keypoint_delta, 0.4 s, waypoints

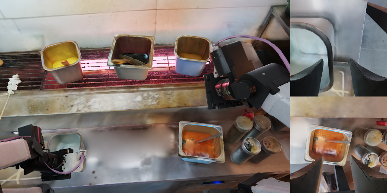R 228 532 342, 7 83 56, 99 -13 7, 46. L -307 761 197, 31 94 13, 6 11 -99, 46. Camera 850, 0 83 56, 100 0 0

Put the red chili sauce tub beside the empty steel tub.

R386658474555478538558453512 L500386524500501531467499515
